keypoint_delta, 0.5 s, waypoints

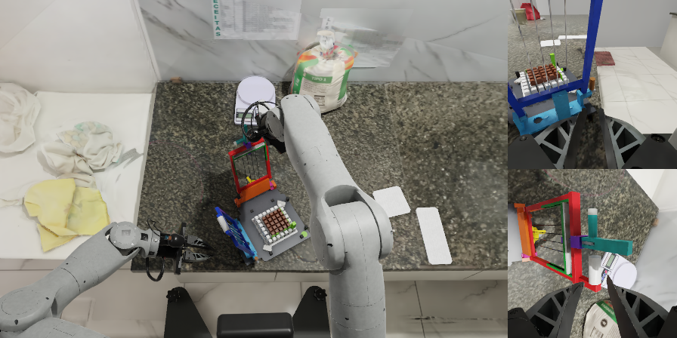R 36 918 610, -24 87 43, -42 -50 76, 30. L -103 1124 320, 92 38 -2, -2 0 -100, 18. Camera 1236, 2 88 47, 100 -2 0

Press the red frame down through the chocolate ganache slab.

R490536520490488519510512481 L500501500501499495501498504
